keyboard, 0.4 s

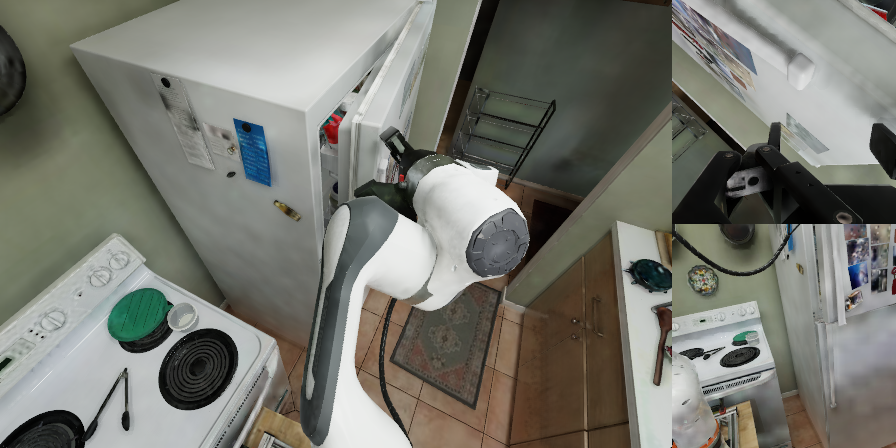R 123 375 489, -11 38 92, -63 -74 23, 68. Camera 1056, 0 77 64, 100 -1 0

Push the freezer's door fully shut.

> a34 w12 q1
